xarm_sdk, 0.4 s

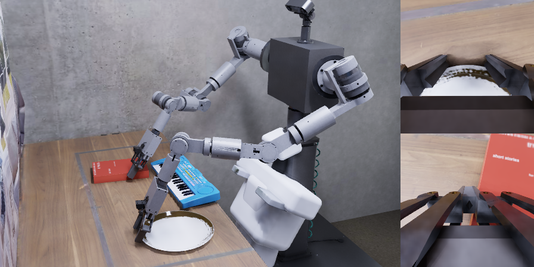R 688 -119 34, 56 8 -82, 14 -99 0, 0. L 764 323 15, 43 -7 -90, -16 -99 1, 67. Camera 1032 1670 878, -33 -88 -34, -94 35 0
right.set_servo_cartesian([688.1, -119.5, 34.3, 180.0, -34.7, 8.2])
right.set_gripper_position(0)
left.set_servo_cartesian([764.2, 322.9, 15.4, 179.7, -25.7, -8.9])
left.set_gripper_position(769)

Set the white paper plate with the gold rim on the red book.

right.set_servo_cartesian([684.0, -137.6, 32.5, 179.9, -34.6, 8.0])
left.set_servo_cartesian([702.8, 332.5, 13.4, 179.9, -23.6, -9.0])
left.set_gripper_position(777)
